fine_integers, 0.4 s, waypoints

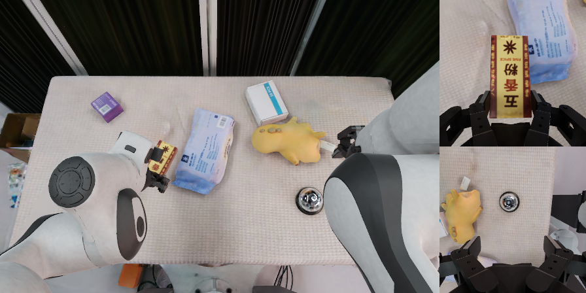R 332 -249 312, 1 -2 -100, -100 -3 -1, 85. L 393 151 141, 30 -12 -95, -43 -90 -2, 52. Camera 192 -3 845, 36 -2 -93, -1 -100 2
33242,-24872,31221,22496,-21879,318,8495,39263,15087,14138,29709,-6701,5023,5237

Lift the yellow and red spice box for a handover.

33329,-24617,31040,22525,-21907,255,8494,39663,10653,15188,26806,-12475,4761,1276
